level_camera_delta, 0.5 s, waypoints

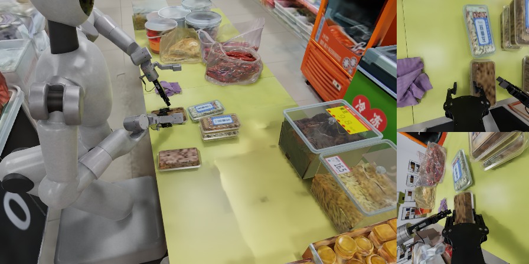R -132 826 955, 44 51 74, 14 77 -62, 50. L -157 831 1088, 41 90 -12, 20 -22 -95, 51. Camera 887, 0 70 72, 100 0 0

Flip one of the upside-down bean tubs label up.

R496522513499498501500 L502516487500497501499
